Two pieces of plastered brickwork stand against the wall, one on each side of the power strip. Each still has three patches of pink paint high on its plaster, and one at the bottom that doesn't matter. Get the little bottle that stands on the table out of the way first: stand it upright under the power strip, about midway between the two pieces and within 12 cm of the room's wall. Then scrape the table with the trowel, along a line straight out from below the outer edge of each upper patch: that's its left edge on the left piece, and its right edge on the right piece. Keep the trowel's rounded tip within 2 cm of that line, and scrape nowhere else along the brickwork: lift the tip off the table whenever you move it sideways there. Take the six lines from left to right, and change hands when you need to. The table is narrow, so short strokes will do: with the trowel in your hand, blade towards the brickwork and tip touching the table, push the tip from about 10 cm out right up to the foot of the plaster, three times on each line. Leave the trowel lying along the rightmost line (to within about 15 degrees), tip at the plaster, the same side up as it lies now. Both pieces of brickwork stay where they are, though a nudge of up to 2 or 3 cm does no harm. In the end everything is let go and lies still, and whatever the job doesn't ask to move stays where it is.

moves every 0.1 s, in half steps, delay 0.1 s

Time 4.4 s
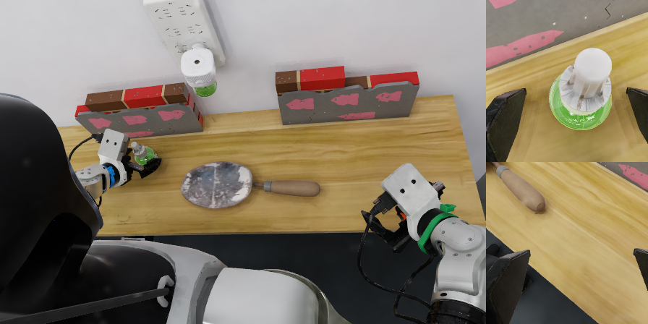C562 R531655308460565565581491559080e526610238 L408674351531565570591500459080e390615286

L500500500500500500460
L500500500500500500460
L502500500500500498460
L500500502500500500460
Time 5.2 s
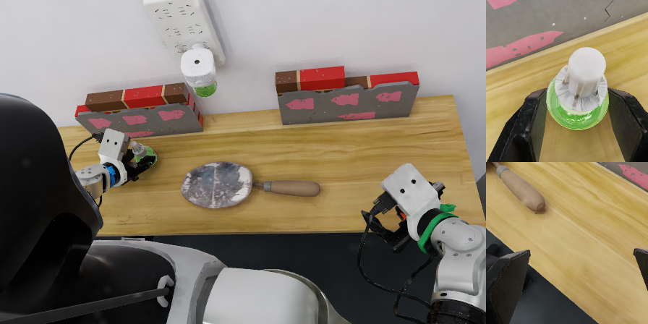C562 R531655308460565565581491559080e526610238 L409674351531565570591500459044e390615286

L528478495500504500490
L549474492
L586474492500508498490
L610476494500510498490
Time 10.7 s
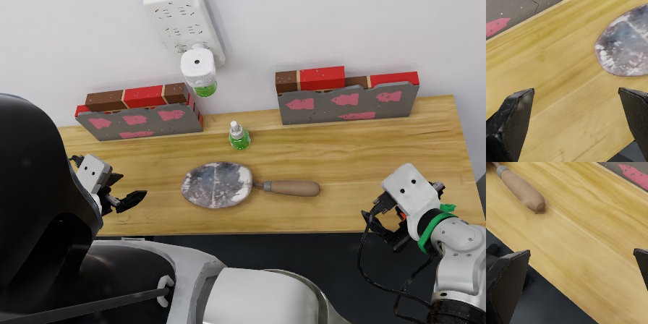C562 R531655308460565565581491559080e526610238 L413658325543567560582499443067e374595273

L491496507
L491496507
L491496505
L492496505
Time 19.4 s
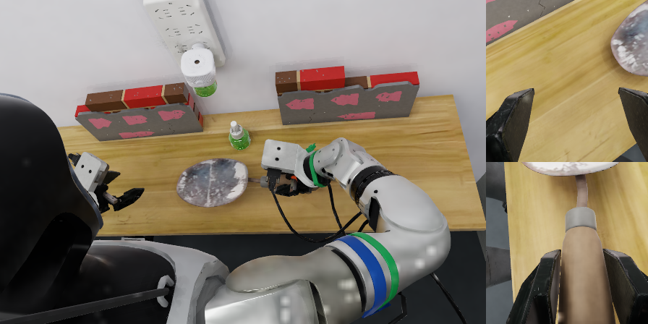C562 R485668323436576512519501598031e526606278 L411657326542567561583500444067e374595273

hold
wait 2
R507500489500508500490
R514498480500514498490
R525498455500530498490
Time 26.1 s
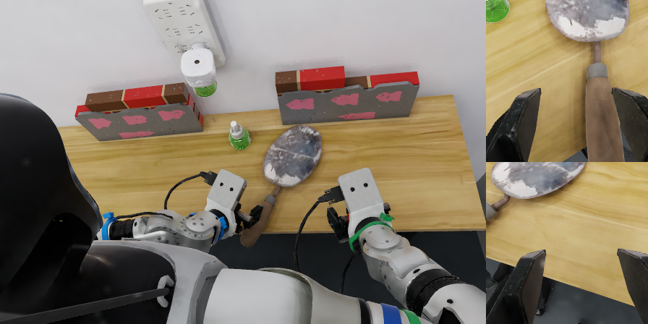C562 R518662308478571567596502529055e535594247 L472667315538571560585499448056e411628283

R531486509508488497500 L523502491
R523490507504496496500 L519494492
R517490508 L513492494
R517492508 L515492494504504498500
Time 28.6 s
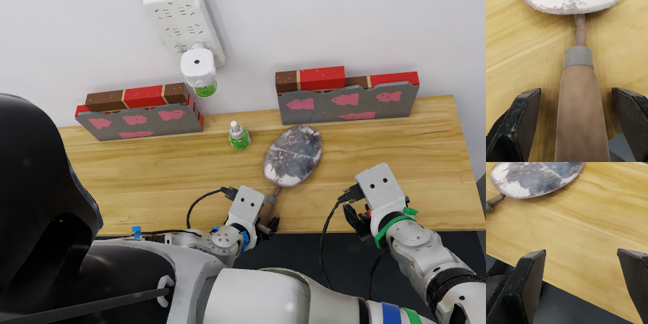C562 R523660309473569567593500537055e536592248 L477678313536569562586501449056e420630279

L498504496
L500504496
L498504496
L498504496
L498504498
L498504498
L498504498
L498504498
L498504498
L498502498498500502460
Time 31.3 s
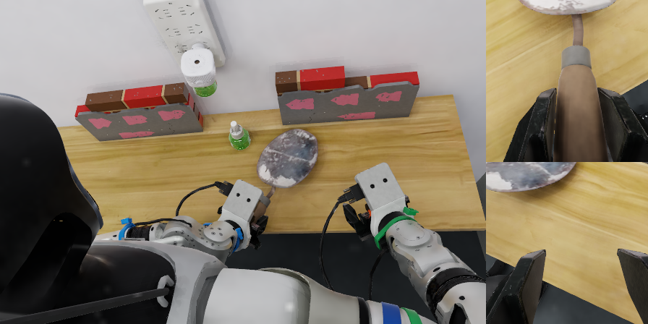C562 R523660309473569567593500537055e536592248 L475668309531577556585503448031e418629281

L517478512505498491490
L517478510505498491490
L515482508503498492490
L509488507501498494490
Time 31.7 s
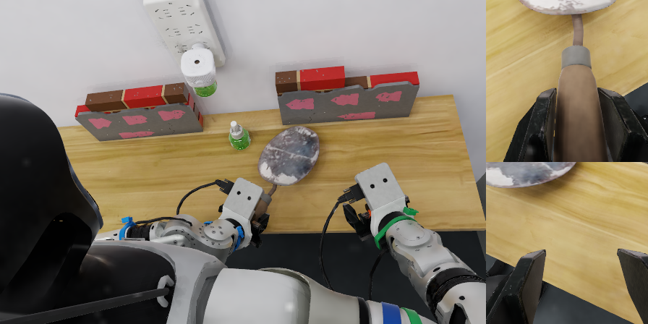C562 R523660309473569567593500537055e536592248 L476667309533576557585502448031e418629281

L505492506
L502496502
hold
hold
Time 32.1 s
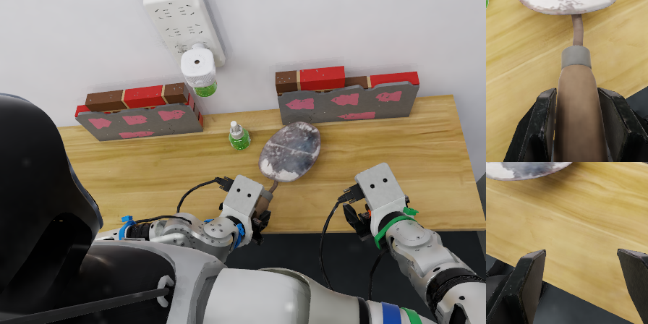C562 R523660309473569567593500537055e536592248 L477666310534575557586501449031e417629281

hold
L486500498500504500490
L473500497500510500490
L437500497500522502490
L418498491498534500490
L388496492496544502490
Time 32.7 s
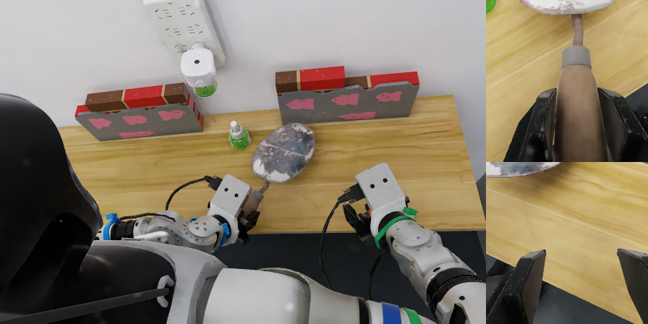C562 R523660309473569567593500537055e536592248 L469666311537575555582502443031e409626283

L390488490496552496490
L389490480496538496490
L406486470499524492490
L416490451501492494490
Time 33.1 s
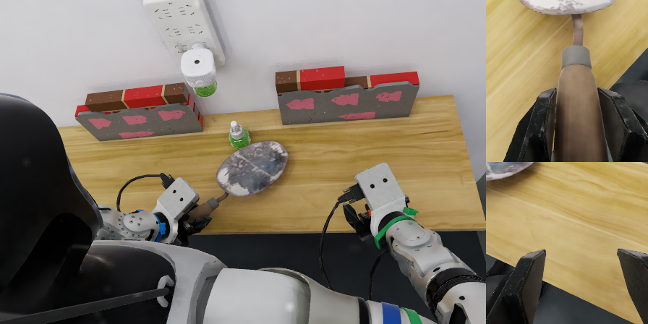C562 R523660309473569567593500537055e536592248 L445666308548577541565500424031e386613281

L420492436504470496490
L426490434504454496490
L421488442506448499490
L413490457506452501490
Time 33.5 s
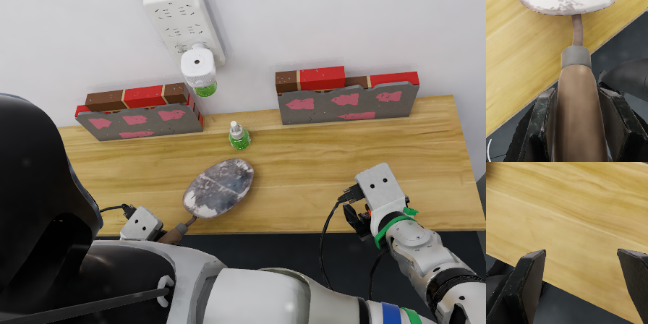C562 R523660309473569567593500537055e536592248 L431665295539577550581499441031e377605269

L404492466504458502490
L391494476502464504490
L385498479500468502490
L385498483500470502490
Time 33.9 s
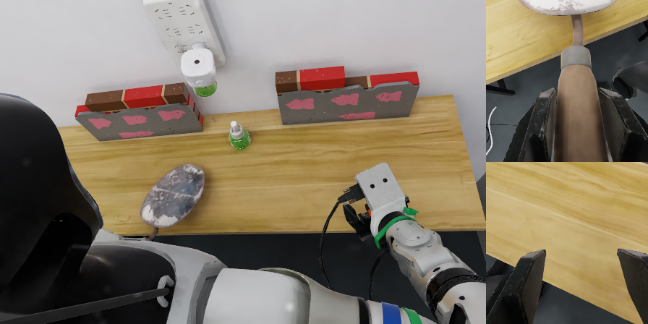C562 R523660309473569567593500537055e536592248 L416664290526577558591499459031e374597263

L381500483498468502490
L377500484498466504490
L375500484496468504490
L382502487497470506490
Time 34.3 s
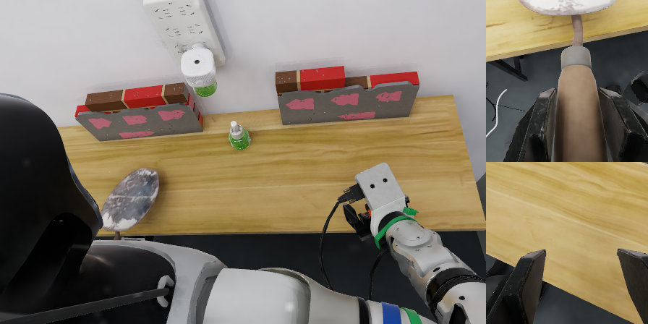C562 R523660309473569567593500537055e536592248 L398664288516577561597497478031e372591261

L386506489497472506490
L408518486497478506490
L420526487495484509490
L446534486495492509490
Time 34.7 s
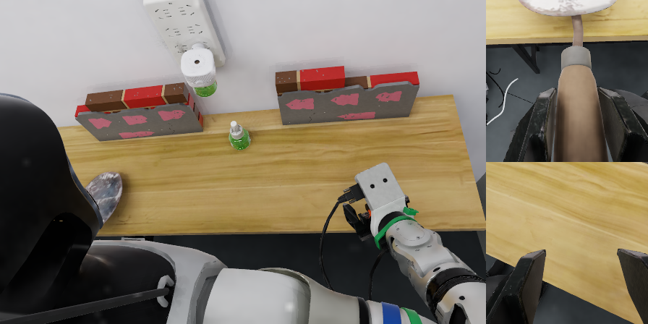C562 R523660309473569567593500537055e536592248 L384666287507577563600496493031e372590260

L460534488495496509490
L470528487495500509490
L470520487495502511490
L471514479491502511490
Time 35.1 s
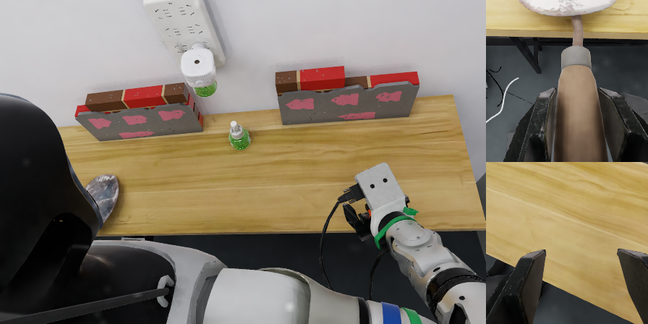C562 R523660309473569567593500537055e536592248 L382671289506576565600495496031e373595259

L473508477491502511490
L473504477491502509490
L473504477491502509490
L473504477491502509490
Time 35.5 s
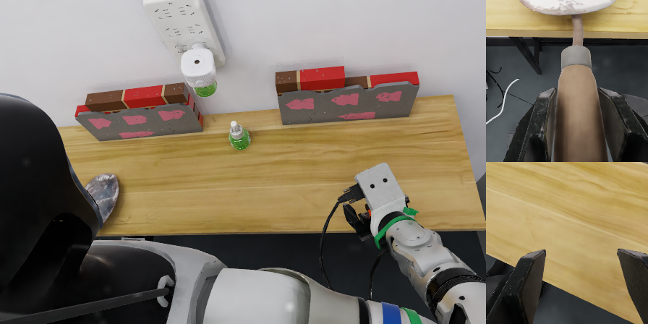C562 R523660309473569567593500537055e536592248 L382672289506576565600496496031e373595259

L473504477491500509490
L480504480493500509490
L486504485494500505490
L493502493
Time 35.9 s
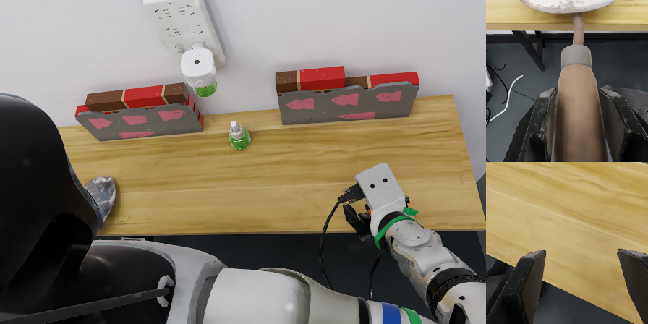C562 R523660309473569567593500537055e536592248 L379672287504578563600498496031e373595258

L498500496
hold
hold
hold
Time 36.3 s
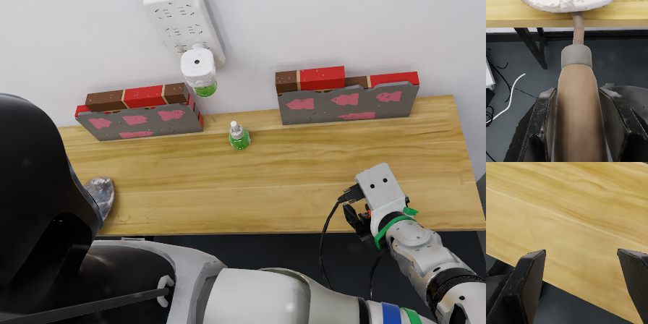C562 R523660309473569567593500537055e536592248 L379672287504578562600499495031e373594259

hold
L497496512
L495492525
L496494559
L502496586
L504498608
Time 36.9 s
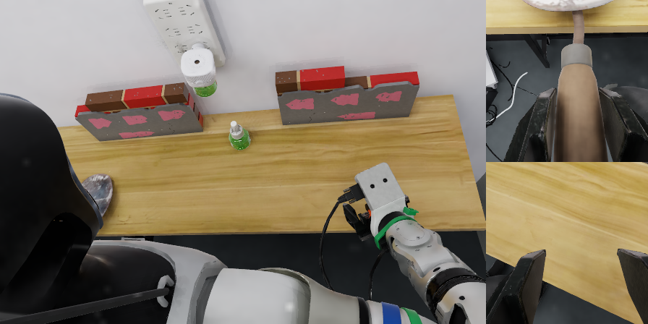C562 R523660309473569567593500537055e536592248 L377672291503580560600500495031e373593261

L504498608
L502496592
L500496576
L499496548
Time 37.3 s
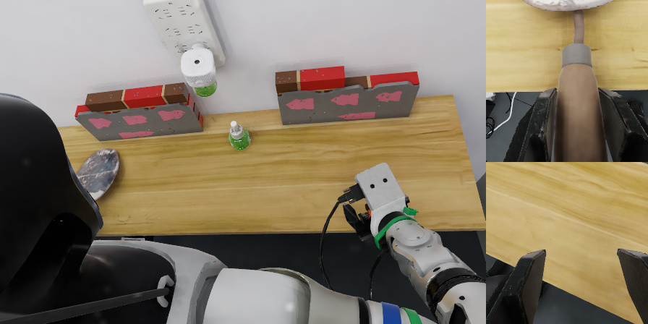C562 R523660309473569567593500537055e536592248 L378672308503580560600500495031e373594267

L501496530
L501494492
L502492468
L503490439
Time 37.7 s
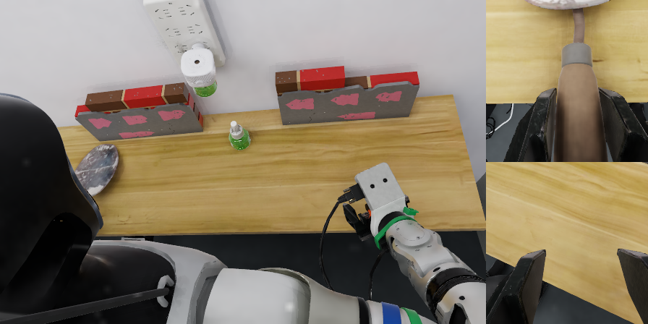C562 R523660309473569567593500537055e536592248 L377673307503581559600499496031e373594267

L506490425506502499490
L508488427508502499490
L508488431510502499490
L511490453510504499490
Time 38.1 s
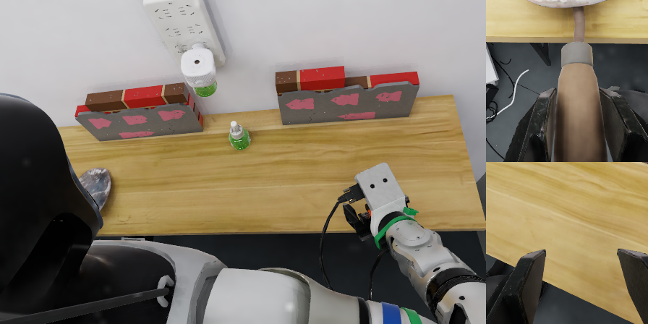C562 R523660309473569567593500537055e536592248 L376673291501582558600500498031e373593262

L509490471510504499490
L505492509508504499490
L506494534508502497490
L506496572506502497490
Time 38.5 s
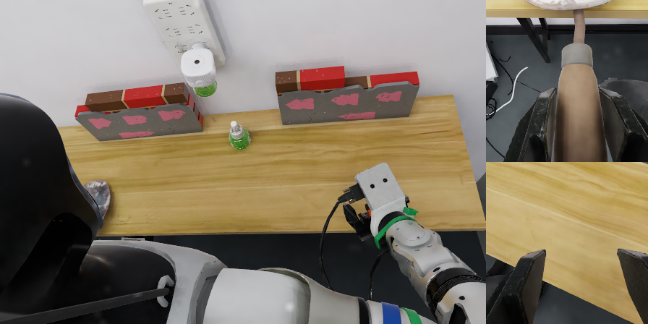C562 R523660309473569567593500537055e536592248 L377672285502580559600500497031e373593259

L505494596
L504496608
L504498608
L502498592
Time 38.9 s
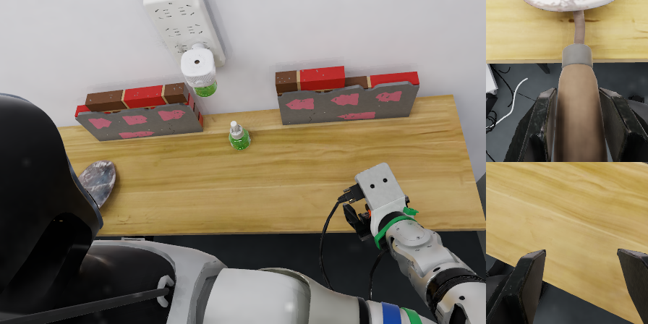C562 R523660309473569567593500537055e536592248 L378672300503580560600500495031e373593264

L500496576
L501496546
L501494528
L501494494
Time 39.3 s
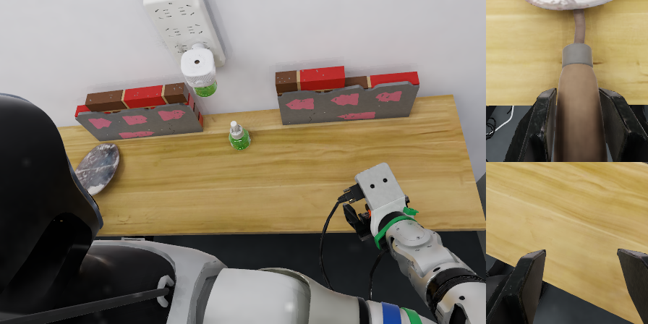C562 R523660309473569567593500537055e536592248 L378673310503580559600500496031e373594268

L502492468
L503490439506500499490
L506490425506502499490
L508488427510504499490
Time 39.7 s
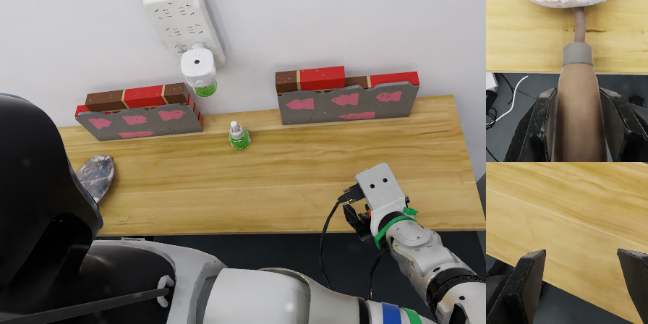C562 R523660309473569567593500537055e536592248 L377673299501582558600500498031e373593265

L507488433510504499490
L509488455510504499490
L507490473510504499490
L507492507510502499490
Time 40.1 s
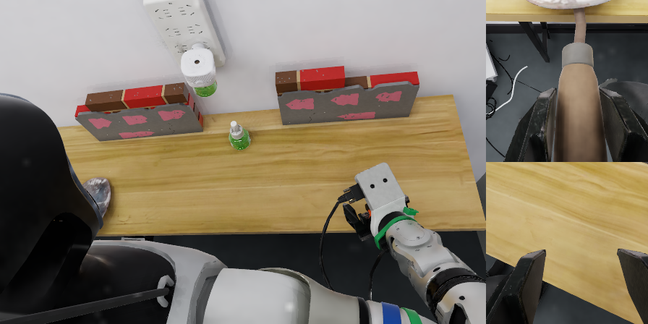C562 R523660309473569567593500537055e536592248 L377672286502581558600500497031e373593260

L508494533508502499490
L506494572506502499490
L505496596
L504496608
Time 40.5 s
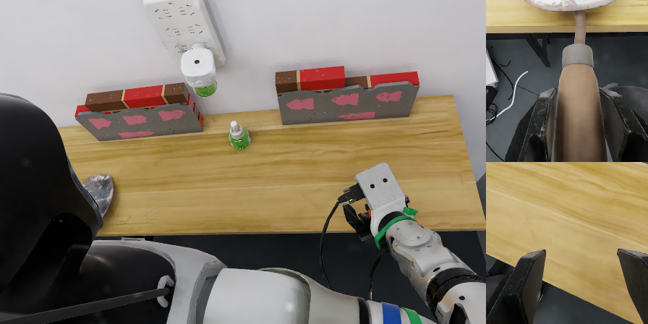C562 R523660309473569567593500537055e536592248 L377672291502580560600501496031e373593261

L504498610
L502498594
L501496580
L499496548
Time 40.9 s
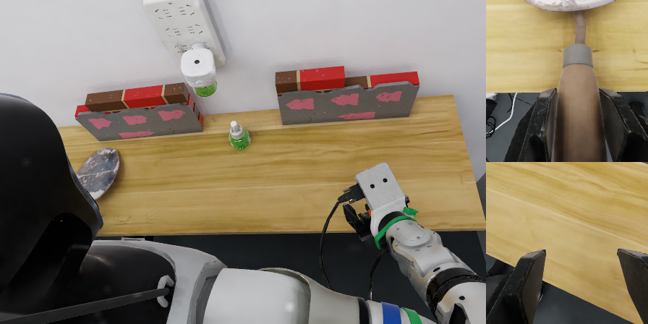C562 R523660309473569567593500537055e536592248 L378672309502580560600500496031e373594267

L501494528
L502494516
L504494518
L504494518
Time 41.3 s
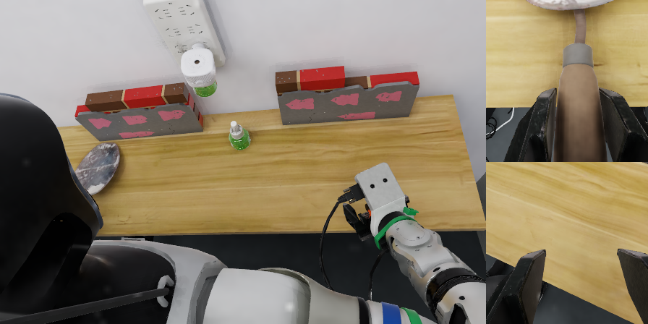C562 R523660309473569567593500537055e536592248 L378673310502581559600500496031e373594268

L504492516
L504492516
L502492514
L499494512
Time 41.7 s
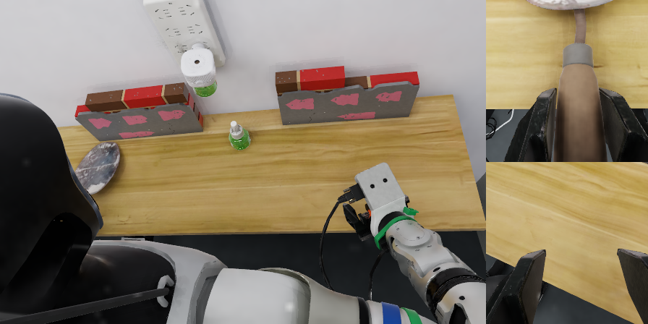C562 R523660309473569567593500537055e536592248 L378672311502580559600500496031e373594268

L501496508
L501496506
L500498504
L500498504
L500498504
L500498504
L500498504
L500498504
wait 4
L502480496
L501462488502496498490
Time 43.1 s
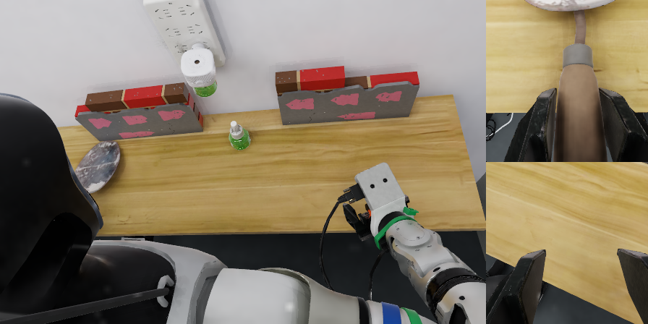C562 R523660309473569567593500537055e536592248 L378672311503580560600500496031e373593268

L500448462
L502454429
L524462407
L541470399
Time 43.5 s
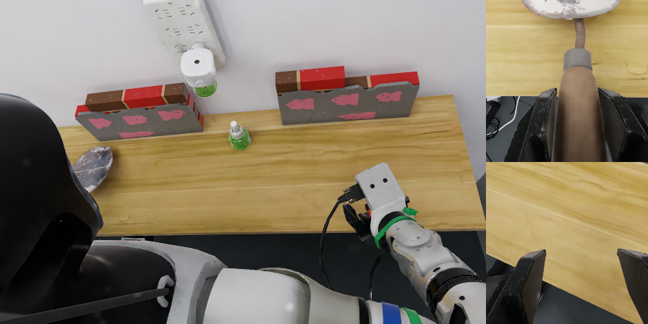C562 R523660309473569567593500537055e536592248 L377663305501578562600501498031e372586267

L570484404
L587492412
L593508431
L590518442494504499490
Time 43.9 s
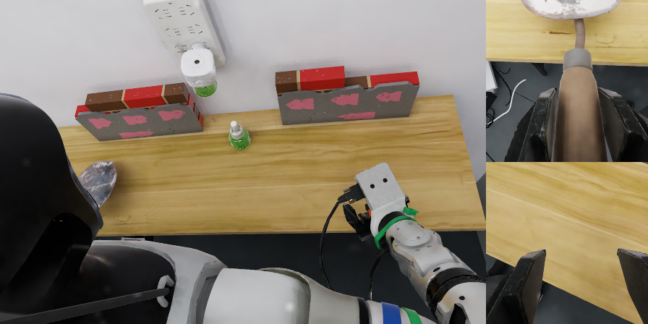C562 R523660309473569567593500537055e536592248 L387659292500577564600499500031e372585264

L564534457492506501490
L540542465490506503490
L517546472490506503490
L507546473490504503490
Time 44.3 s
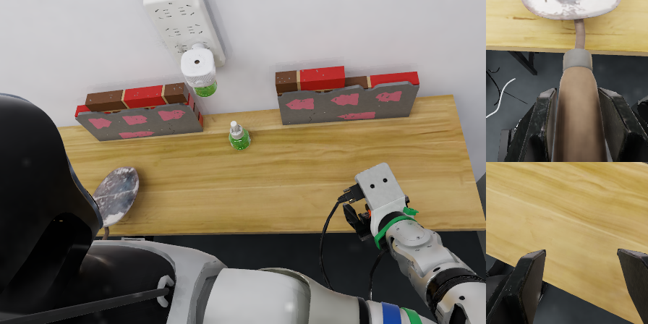C562 R523660309473569567593500537055e536592248 L397664289501576565600499500031e373593260

L503538475490504501490
L504530477490504501490
L503520490490504501490
L504514502490502501490
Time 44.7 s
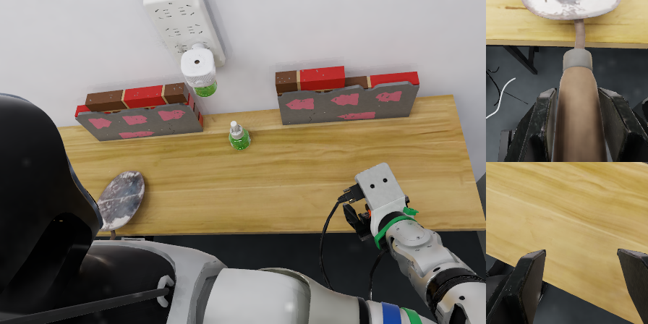C562 R523660309473569567593500537055e536592248 L397669290501576565600500499031e374597259

L506510532490502499490
L506508556488502499490
L506510572488502499490
L506510574488502499490
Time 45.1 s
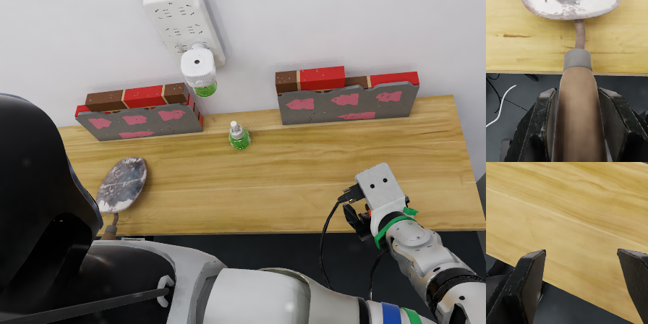C562 R523660309473569567593500537055e536592248 L398669304501576565600500498031e374598264

L504514550488500499490
L504514532488500501490
L503514506490502501490
L502508500494502501490
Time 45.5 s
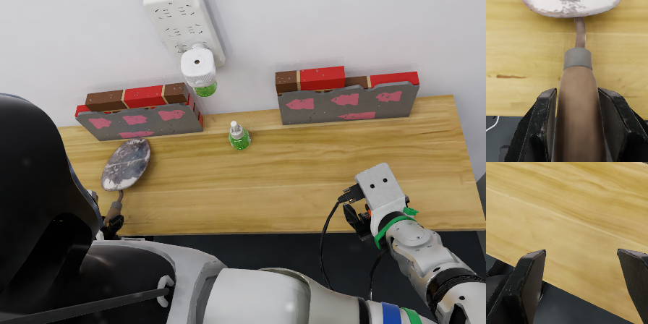C562 R523660309473569567593500537055e536592248 L398670312501579561600500499031e374599269

L502500480
L504498459
L505500423
L509504396496506500490
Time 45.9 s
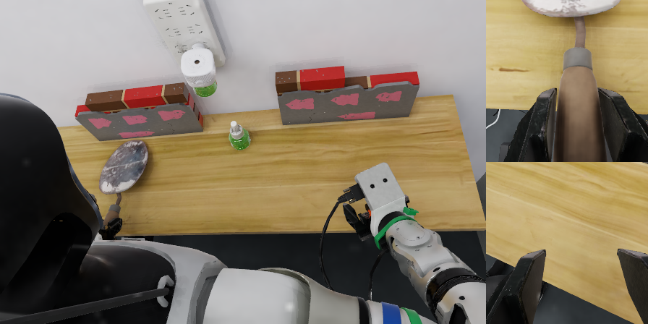C562 R523660309473569567593500537055e536592248 L397670309500578563600500500031e374599267

L508504388496506500490
L508502392496506498490
L511502414496504498490
L511504432496504498490
